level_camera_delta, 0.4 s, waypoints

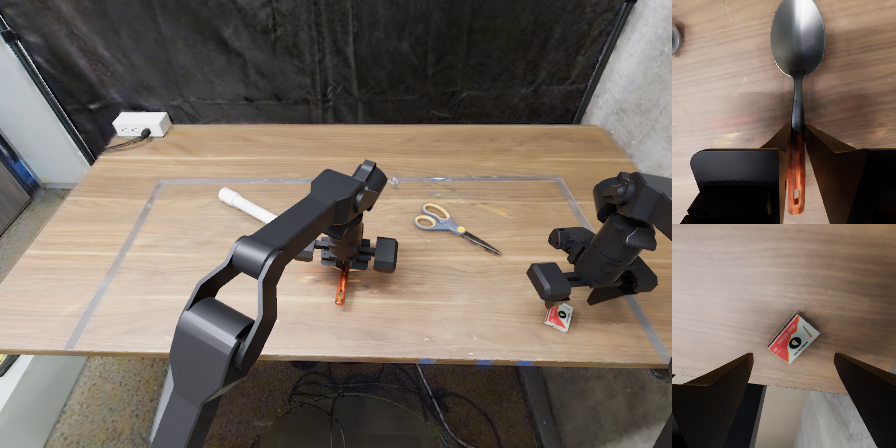R 404 576 344, -1 100 -3, 99 2 10, 75. L 9 596 441, 2 98 21, 99 2 -17, 10. Camera 632, -1 73 68, 100 2 0

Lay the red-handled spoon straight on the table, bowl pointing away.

R500499501 L517498492504483500490
